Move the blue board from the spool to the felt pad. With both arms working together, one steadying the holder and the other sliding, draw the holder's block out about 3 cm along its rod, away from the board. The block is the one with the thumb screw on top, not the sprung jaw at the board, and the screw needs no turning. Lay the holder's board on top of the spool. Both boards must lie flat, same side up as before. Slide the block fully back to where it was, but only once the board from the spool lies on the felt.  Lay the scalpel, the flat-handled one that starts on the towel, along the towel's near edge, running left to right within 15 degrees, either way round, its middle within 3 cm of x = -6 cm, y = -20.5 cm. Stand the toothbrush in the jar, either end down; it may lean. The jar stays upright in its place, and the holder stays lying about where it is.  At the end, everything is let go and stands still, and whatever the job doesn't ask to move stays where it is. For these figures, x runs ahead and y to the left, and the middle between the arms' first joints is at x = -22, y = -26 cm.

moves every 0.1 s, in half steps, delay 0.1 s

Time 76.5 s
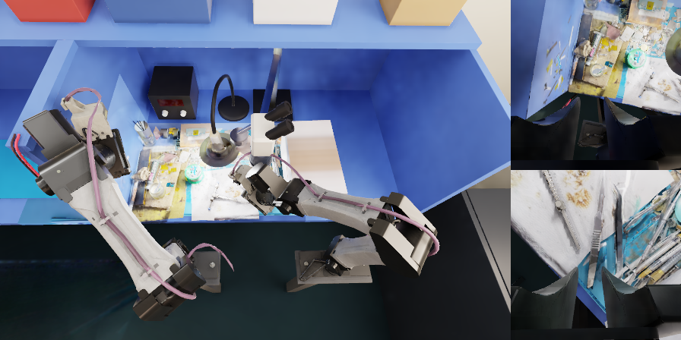C562 R508707332460584536556491582030 L423646333485574566598500522030

L501478509509508504500
L501478509507504503500
L500480506506502502500
L500488506
L501496503
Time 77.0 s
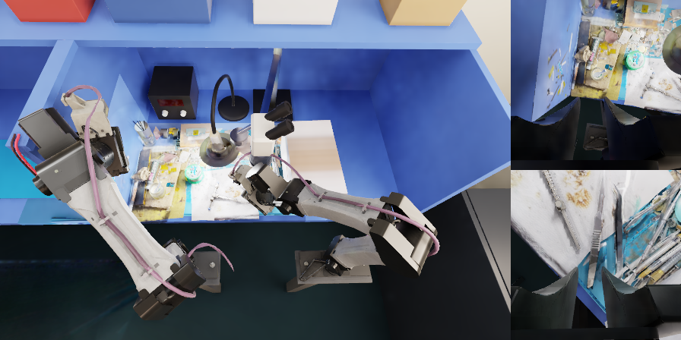C562 R508707332460584536556491582030 L423643334486572568598501519030

hold
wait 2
R502508505
R503516510500502500500
R503516508
R504522501
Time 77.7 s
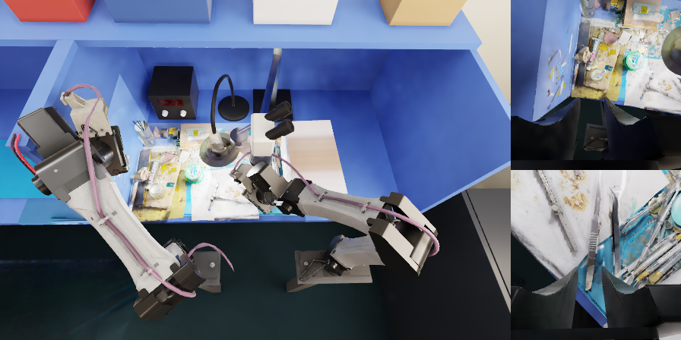C562 R508707334458583538558491581030 L423643334486572568598501519030

R503528497
R504530495496498494500
R506530496496498494500
R503528497498498495500
R504528495498498495500
